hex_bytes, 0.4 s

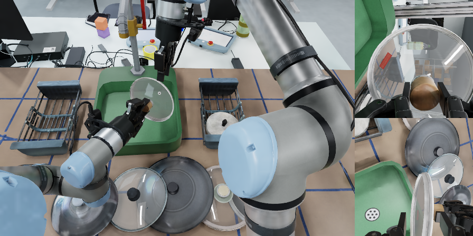R -31 493 555, -12 94 -31, -28 -34 -90, 46. L -88 577 498, 43 22 88, 10 -98 20, 36. Camera 869, 2 79 62, 100 -3 0

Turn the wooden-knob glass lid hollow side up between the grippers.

7E18129BD7FC800819EFC8097F9801800800800FF6
